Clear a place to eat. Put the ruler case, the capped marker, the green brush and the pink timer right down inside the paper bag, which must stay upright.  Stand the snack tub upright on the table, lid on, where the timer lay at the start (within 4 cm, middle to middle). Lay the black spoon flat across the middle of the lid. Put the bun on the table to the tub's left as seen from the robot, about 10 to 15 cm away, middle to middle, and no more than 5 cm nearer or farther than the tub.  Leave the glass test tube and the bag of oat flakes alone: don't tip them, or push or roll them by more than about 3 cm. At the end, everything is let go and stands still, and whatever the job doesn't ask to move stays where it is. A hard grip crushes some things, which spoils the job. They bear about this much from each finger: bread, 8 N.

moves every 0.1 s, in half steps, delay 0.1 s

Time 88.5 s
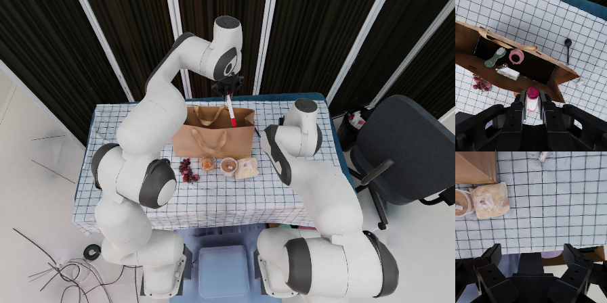C561 R557740374500600500600500498080e552641260 L497699422501600507594497535015e439645313

L499514576517514513490
L499538552513508511490
L498556528509504509490
L493564510507500509490
L488574495507500511490
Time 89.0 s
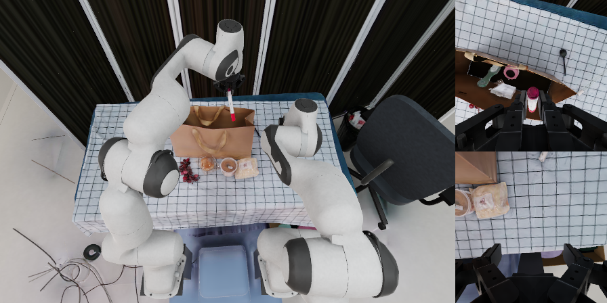C561 R557740374500600500600500498080e552641260 L499709431501599512596496528015e440648318

L483578489507498511490
L479576489507496511490
L475576486507496511490
L475576486509494511490
L475572486509494511490
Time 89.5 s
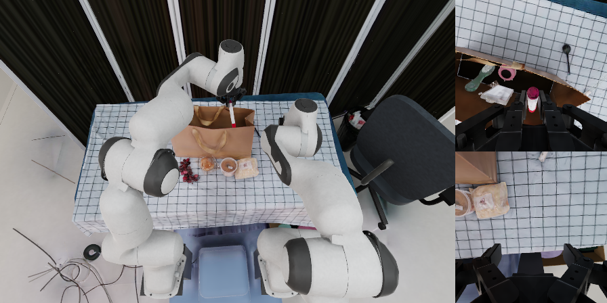C561 R557740374500600500600500498080e552641260 L500727430501599511597496526015e440648319

L475574484509494511490
L477576486507492511490
L479574489507492511490
L481578491507492511490
L482582495507494509490
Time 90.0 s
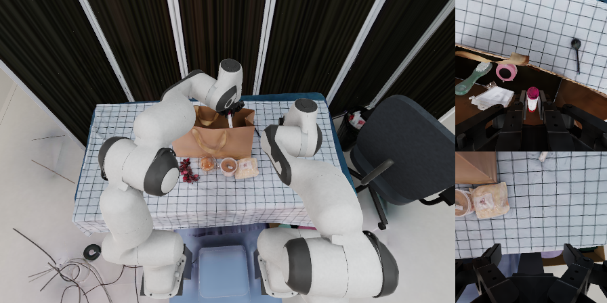C561 R557740374500600500600500498080e552641260 L499743426500599511597497526015e440649320

L484580497507494509490
L486582499507494509490
L488580501507494509490
L490572503507494509490
L492548505508494507490
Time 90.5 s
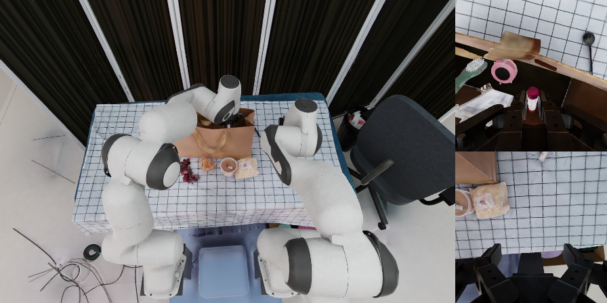C561 R557740374500600500600500498080e552641260 L498761425499599511596498526015e440652325

L491538507508494507490
L489528507509494509490
L489526507509494509490
L492522505509496509490
L492520505508496507490
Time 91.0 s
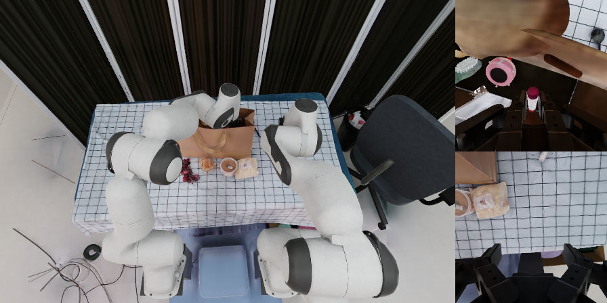C561 R557740374500600500600500498080e552641260 L498769425499599512596498527015e440654328

L491516507508496507490
L489512507508494507490e516500497
L489510509507494509490e516500497
L491510507507494509490
L496504504508496507490
